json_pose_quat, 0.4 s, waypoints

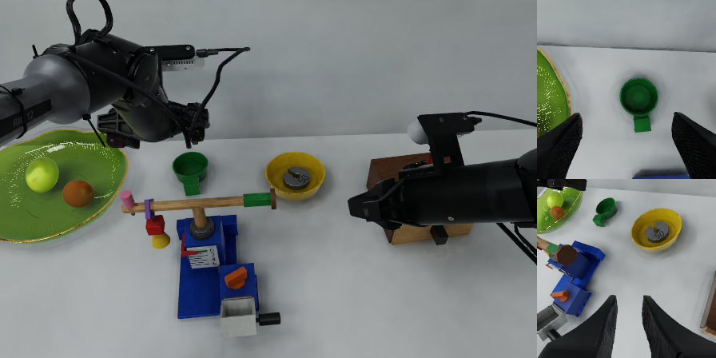R 363 -93 122, 49 59 -64, 49 -80 -35, 22. L 512 173 114, 51 1 -86, 3 -100 1, 79. Camera 8 25 540, 69 0 -72, -3 -100 -3
{"right": {"position": [0.363, -0.093, 0.122], "rotation": [0.264, -0.889, -0.177, -0.330], "gripper": 0.022}, "left": {"position": [0.512, 0.173, 0.114], "rotation": [0.001, -0.964, -0.016, -0.266], "gripper": 0.079}}

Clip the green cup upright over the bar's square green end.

{"right": {"position": [0.363, -0.093, 0.123], "rotation": [0.264, -0.889, -0.176, -0.331], "gripper": 0.024}, "left": {"position": [0.524, 0.154, 0.060], "rotation": [0.007, -0.967, -0.024, -0.254], "gripper": 0.080}}
